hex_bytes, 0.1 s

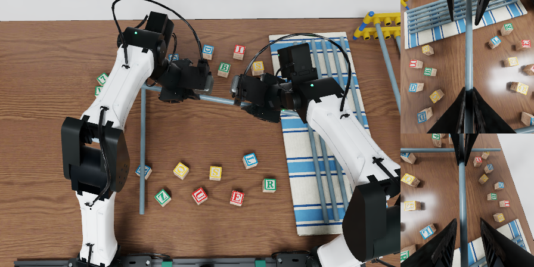R 114 760 373, -51 80 32, 20 -25 95, 40. L -12 772 395, 58 81 -6, -21 8 -98, 12. Camera 925, 0 94 35, 100 0 0

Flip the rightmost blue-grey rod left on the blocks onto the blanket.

7FB7FC8057F98027FB992800800800800800800FFF
